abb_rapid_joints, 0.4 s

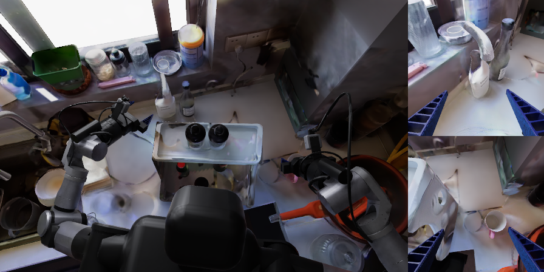R joints 43 -94 -71 -136 -97 65 -62, 347 -318 315, 59 16 -79, 24 -97 -1, 103. L joints -13 49 7 -107 69 47 111, 521 269 207, 80 -44 -41, -49 -87 -2, 97. Camera 29 -17 1215, 37 2 -93, 10 -99 2
T_ROB_R: MoveAbsJ [43.0,-93.6,-70.8,-136.3,-96.7,65.0,-62.4], vmax, fine, tool0;
T_ROB_R: g_MoveTo 103.4;
T_ROB_L: MoveAbsJ [-12.7,48.9,6.9,-107.2,69.1,46.8,111.0], vmax, fine, tool0;
T_ROB_L: g_MoveTo 97.0;

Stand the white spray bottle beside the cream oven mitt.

T_ROB_L: MoveAbsJ [-32.2,45.4,-4.8,-79.2,78.0,50.6,129.4], vmax, fine, tool0;
T_ROB_L: g_MoveTo 95.3;
